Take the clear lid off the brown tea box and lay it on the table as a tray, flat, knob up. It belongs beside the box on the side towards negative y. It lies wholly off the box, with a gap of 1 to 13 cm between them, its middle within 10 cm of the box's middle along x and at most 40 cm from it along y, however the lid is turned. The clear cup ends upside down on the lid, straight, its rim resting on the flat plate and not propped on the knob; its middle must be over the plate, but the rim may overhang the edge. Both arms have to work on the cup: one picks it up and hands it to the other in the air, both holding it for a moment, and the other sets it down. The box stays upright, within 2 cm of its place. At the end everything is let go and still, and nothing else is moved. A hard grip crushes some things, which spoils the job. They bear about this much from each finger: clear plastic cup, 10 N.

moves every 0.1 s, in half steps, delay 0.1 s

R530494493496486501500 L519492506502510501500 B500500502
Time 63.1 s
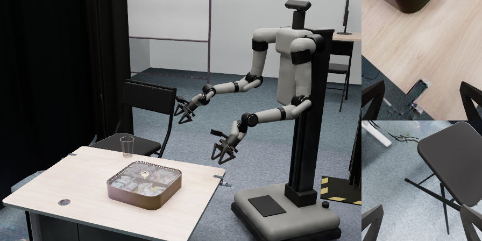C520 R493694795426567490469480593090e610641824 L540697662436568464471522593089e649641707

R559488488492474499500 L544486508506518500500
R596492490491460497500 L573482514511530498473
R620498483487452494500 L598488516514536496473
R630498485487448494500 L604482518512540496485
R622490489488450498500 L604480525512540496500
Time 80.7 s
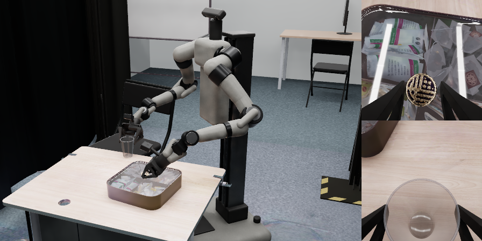C520 R432696710476554419404500528063e511643802 L461696627430568521529500596033e574637649

R498506499 L500500500500500500493
R502506501 L500500500500500500493
R501506503 L500500500500500500493
R501484503 L500494500
R501460503 L500490500
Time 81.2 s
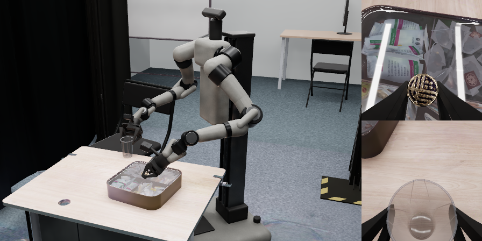C520 R432695710476554419404500528063e510643803 L461696627430568521529500596033e574637649

R497426503497500497500 L499480502
R490414509494500493500 L498470499
R482412512487498486500 L499464502
R477412512481496479500 L501464503
R475422513482498481500 L501470503
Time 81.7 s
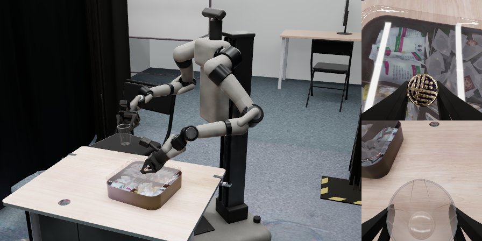C520 R427675712480548415405511529063e508640806 L460689627429568520528501596033e575637648

R477428508482498486500 L502478505
R493460501489496491500e485494504 L504488506
R498486499e489494504 L502494505
L502500505
R504502500 L502500505
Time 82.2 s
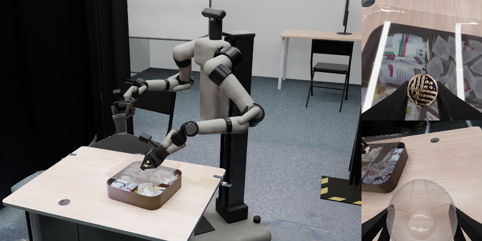C520 R424665713483542411406518527063e505639806 L460686626429568520528501596033e576636648

R504502500 L502500505
R504502500 L502500505
L502500505
hold
hold
hold
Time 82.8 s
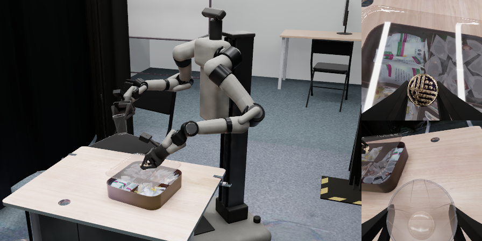C520 R424665713483542411405519527063e505639805 L460686627429568521529501596033e574636648

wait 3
R489500504491500490500 L482502512
R479498508480500481500 L464502524500498500490
R461496516470502474500 L436500538
R449490517462502471500 L416496534497492503490
R445488516461500468500 L399492543497492503490
R445486516460500467500 L388490552497492503490
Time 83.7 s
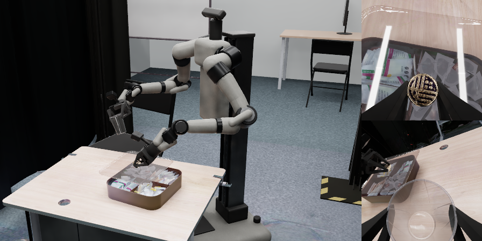C520 R417666717494522403414548516063e500640801 L447688638431569521528498596032e564639649

R449484513459500469500 L384490557496492505490
R449488513460502467500 L382488556498492506490
R453490513461500468500 L383490559498492504490
R457490508463498469500 L384490563498492504490
R465490505471498477500 L383486565498494506490
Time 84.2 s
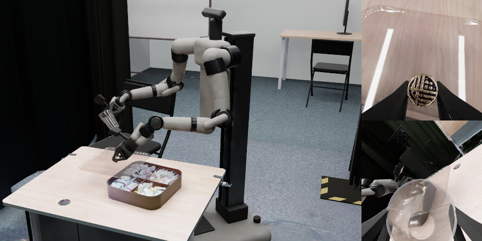C520 R405664722495489401432573496063e490639793 L421689654430569517522499597032e540641657

R471488501479500482500 L384486568498494506490
R486492496489500491500 L399512559498494504490
R497496492 L412534553
R501500492 L452560531
R502502494 L478568515
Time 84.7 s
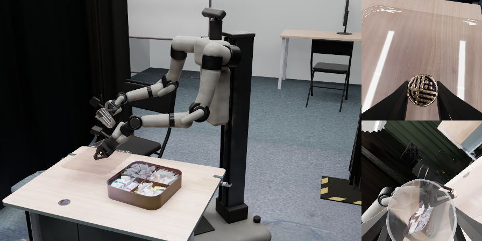C520 R401663723494481402437577489063e485637788 L401697667429569516520498598032e519638668

R502502494 L489560500
R502502494 L491550501
R502502494 L487526510
R502502496 L483510510
L488504508
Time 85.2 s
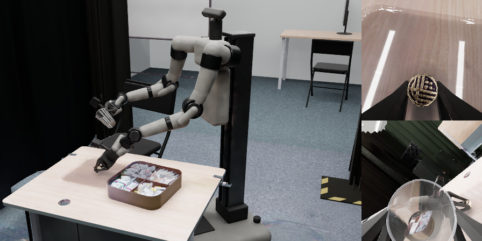C520 R402663723494481402437577489063e485637788 L401710666428568514518500598033e513636672

L492500508
L496500509
L496500509
L496500509
L497500507
L497498503
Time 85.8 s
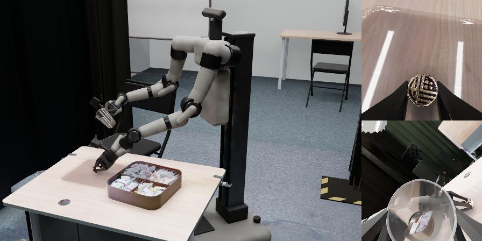C520 R402663723494480402437577489063e485637788 L400710666428568514519500598032e511635673

L497500503
hold
hold
hold
L501500498498500499540
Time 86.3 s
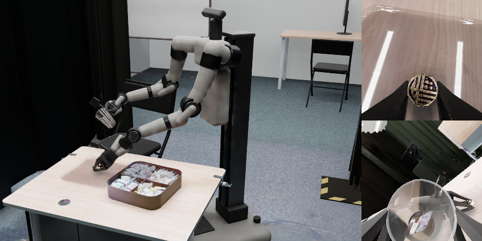C520 R402663723494480402437577489063e485637788 L400710667428568514519500598032e511634673

L501500498498500499540
L501502498500500500534
L503506497500498500514
L513480499501504503500
L523452501501510507500
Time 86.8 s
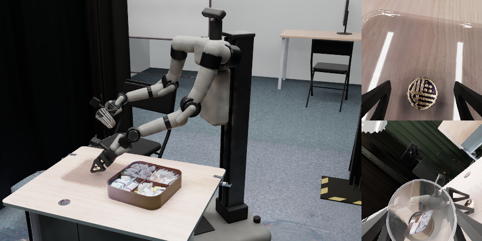C520 R402663723494480402437577489063e485638788 L399706668427567515521501598075e515636671

R505496489491500492500 L537424500502520516500
R511490479483498484500 L555424499504526517500
R518484464473498477500 L561428500505534519500
R522486459469500471500 L554432501505538524500
R524486454466500468500 L549438503506538527500
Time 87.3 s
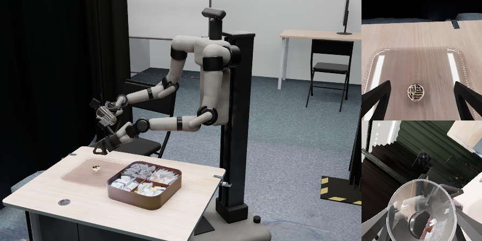C520 R405658717492464407449582473063e487640784 L407682670422550537545504589075e531640660

R524490454467500466500 L546440504508536527500
R522482453465500470500 L545440502505538528500
R521480455465500470500 L543438505505538528500
R523482456466500468500 L543438505505538528500
R523484456466500468500 L541434507507538529500
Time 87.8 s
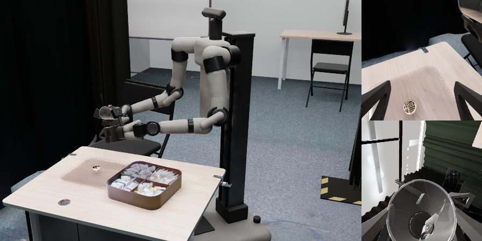C520 R411653704479441422474581447063e493646773 L417664672429527565570515570075e540639652

R523484457465500470500 L541436505508538527500
R521482457465500470500 L540440502506536527500
R520482458469500471500 L537440500504534526500
R521484461471500472500 L532438501504532526500
R518490468477500477500 L523452501504526521500
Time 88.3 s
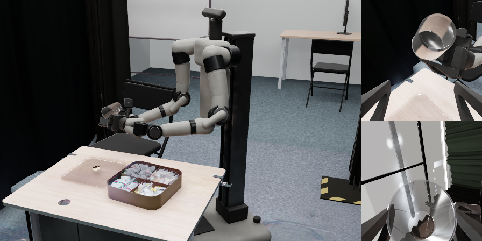C520 R415648695462429441494565425063e502651760 L427647674450509586584531545075e540637650

R515496476484500482500 L516464503504520515500
R507500490492500492500 L506480502503510508500
R503502497 L501492498
R499504502
R499504502
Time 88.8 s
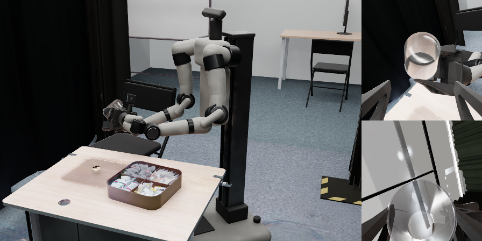C520 R417646691457427447499560420063e506652754 L429642674457504590585536538075e538636650

R499506502
R499506502
R499504502
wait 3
L494498515
L487496531501498503500
L479496550
L474496561503498503500
L477500553
L479500543
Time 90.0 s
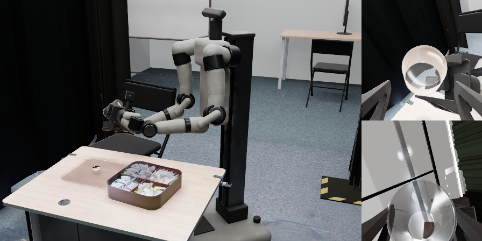C520 R417646691457427447499560420063e506652754 L426641683457502590584538539075e536637652

L482502532
L485500526
L490502513501498498481
L495504507499498497481
L495504502498498499490
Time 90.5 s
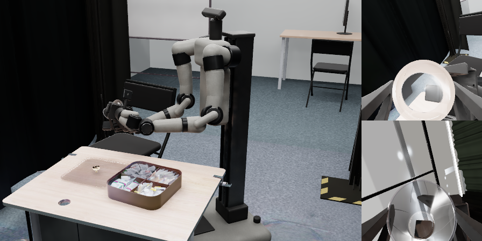C520 R417647691457427446499560420063e506652754 L423641689457501590584537539056e533638655

L495506502
L493508506
L491510507
L491510507
L491512505
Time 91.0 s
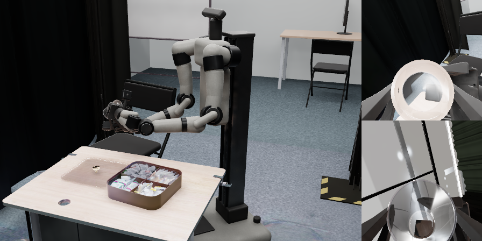C520 R417647692457428447498560420063e506652754 L422642689457501590584537539056e533639655

L494510504
L496508505
L497508503
L497508503
L497506503
L497508503
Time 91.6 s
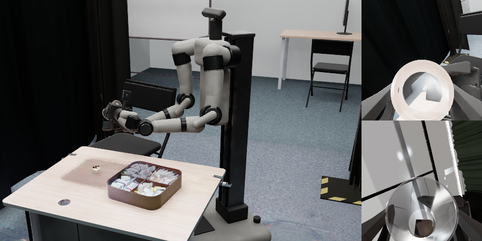C520 R417647692457428446498560420063e506652754 L422642690457502590584538539056e532639656

L499506502
L499504502
hold
hold
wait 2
R500502500500500500528
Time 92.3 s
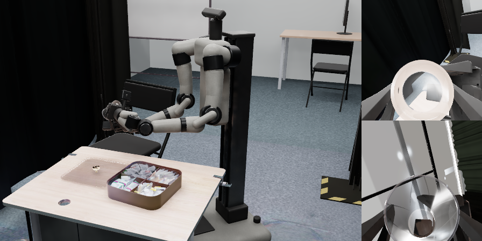C520 R417647692457428446499560420063e506652754 L421642690456502590584538540056e532639656

R500502500500500500528
R497502501500502500516
R497502503
R510524517
R523544534
